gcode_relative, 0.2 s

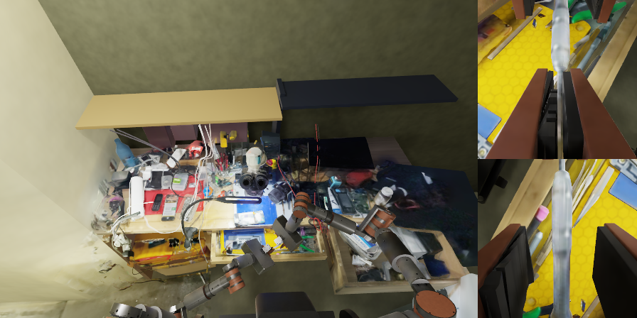R 387 -107 59, -6 18 -98, 85 52 5, 27. L 358 -56 43, 41 -67 -62, -85 -53 1, 3. Camera -44 72 1226, 64 1 -77, -3 -100 -3

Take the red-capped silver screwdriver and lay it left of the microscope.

T1 G91 G1 X-0.5 Y-0.4 Z4.9 A0.0 B0.0 C0.0 S27.9
T2 G91 G1 X-1.5 Y2.5 Z3.7 A0.1 B-0.1 C-0.2 S0.0
